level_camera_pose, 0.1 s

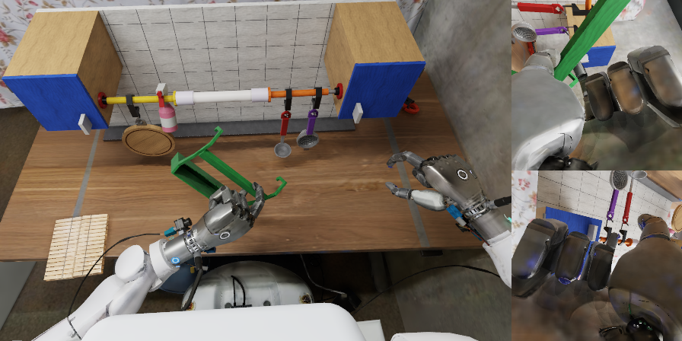R 302 616 368, -57 66 49, -3 58 -81, 34, tips -47 -143 241, -43 -185 240, -19 -147 138, 2 -149 134, 22 -156 126. L -12 649 351, 23 9 97, 65 -76 -8, 17, tips -69 155 223, -69 182 225, -35 155 128, -17 158 123, 1 165 116. Camera 903, 0 85 52, 100 0 0
R575654342443566549497558419034t500500500i500500500m500500500r500500500l500500500 L497662338523509597565424492017t500500500i500500500m500500500r500500500l500500500

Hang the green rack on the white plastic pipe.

R576654342443566549497558419037 L496659341517506598553415496000
